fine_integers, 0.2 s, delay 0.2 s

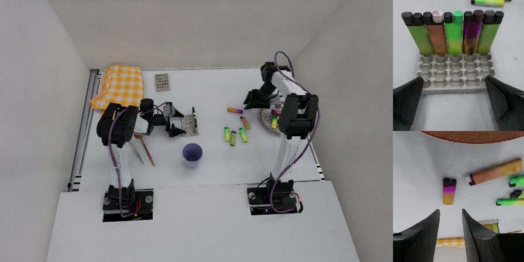R 431 -252 68, 1 17 -98, -99 12 1, 29. L 362 74 27, 10 -98 -17, -99 -10 0, 90. Camera -153 38 917, 47 -3 -88, -4 -100 2
43051,-25189,6762,-20014,22498,1848,2922,36174,7427,2703,14126,-12781,11960,9004

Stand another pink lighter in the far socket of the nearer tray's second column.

43170,-25223,6255,-18697,23560,1787,3200,35990,7521,1836,14447,-12797,11750,8964
